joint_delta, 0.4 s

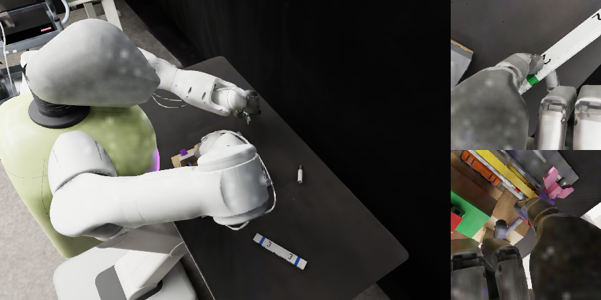R joints 126 -31 -56 118 -127 -12 10, 331 -64 144, 26 -1 -96, -3 -100 0, 21, tips -40 -78 198, -37 -104 196, -20 -74 103, 1 -77 96, 20 -84 87. L joints 71 -19 4 58 -129 39 -25, 604 148 55, 14 48 -87, 99 -10 11, 9, tips -40 84 194, -39 100 194, -20 74 102, 0 76 96, 18 82 86. Camera 68 -598 1023, 30 52 -80, 86 -50 0

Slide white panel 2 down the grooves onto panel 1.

R500500500500500500500502t500500500i500501500 L525473515554513543494491
